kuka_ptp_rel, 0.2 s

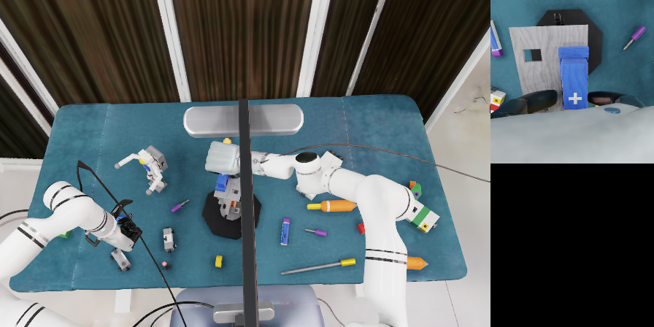R joints 88 -70 14 -71 -131 16 40, 492 30 236, -1 1 -100, 32 95 0, 33, tips -10 97 122, -26 123 149, -24 69 86, -40 74 74, -55 78 62. L joints -36 -50 -73 -98 -104 81 -3, 391 288 256, 88 -25 -41, -38 18 -91, 47, tips -12 89 128, 3 130 151, 10 72 83, 28 75 80, 45 79 71. Camera -43 0 1238, 49 -2 -87, -6 -100 -1

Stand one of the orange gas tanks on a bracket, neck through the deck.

R: PTP_REL {A1 -0.43, A2 -0.08, A3 0.38, A4 0.05, A5 0.08, A6 0.25, A7 -0.51}
R: GRIP(39.9)
L: GRIP(54.2)
